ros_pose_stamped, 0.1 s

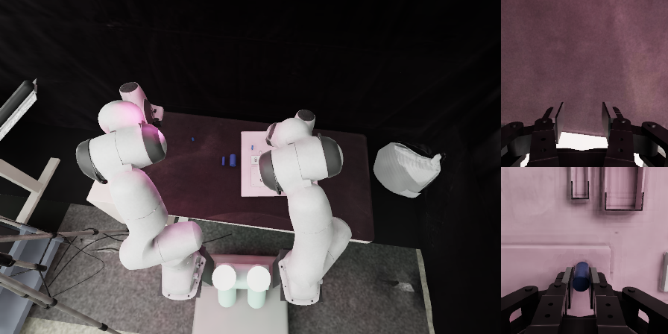R 514 -235 62, 0 0 -100, -4 100 0, 14. L 568 462 121, 0 0 -100, -100 -5 0, 36. Camera -163 -20 1209, 47 0 -88, 3 -100 2
right_pose: {position: {x: 0.5137, y: -0.2349, z: 0.0618}, orientation: {x: -0.021, y: 1.000, z: -0.002, w: 0.001}}
right_gripper: {position: 0.0142}
left_pose: {position: {x: 0.5681, y: 0.4620, z: 0.1211}, orientation: {x: -0.726, y: 0.688, z: 0.000, w: 0.001}}
left_gripper: {position: 0.0360}

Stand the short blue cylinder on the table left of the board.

right_pose: {position: {x: 0.5101, y: -0.2359, z: 0.0824}, orientation: {x: -0.063, y: 0.998, z: 0.001, w: -0.002}}
right_gripper: {position: 0.0001}
left_pose: {position: {x: 0.5681, y: 0.4620, z: 0.1212}, orientation: {x: -0.726, y: 0.688, z: 0.000, w: 0.001}}
left_gripper: {position: 0.0362}
